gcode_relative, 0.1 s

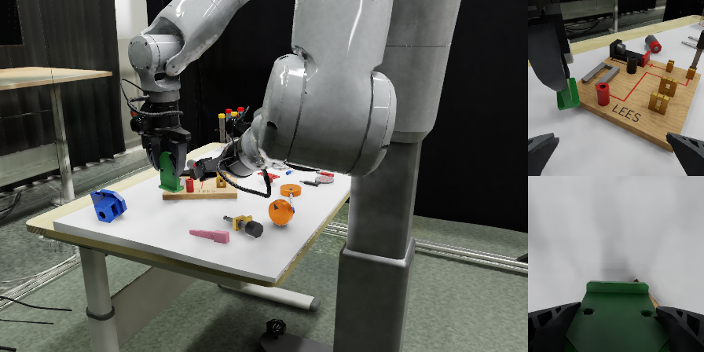R 461 -31 81, 1 -1 -100, 98 -21 1, 56. L 333 -31 89, 76 -42 -49, -49 -87 -1, 79. Camera -139 736 389, 41 -85 -32, -90 -43 0

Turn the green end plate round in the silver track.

T1 G91 G1 X0.8 Y0.0 Z0.2 A0.1 B-0.1 C-11.4 S14.7
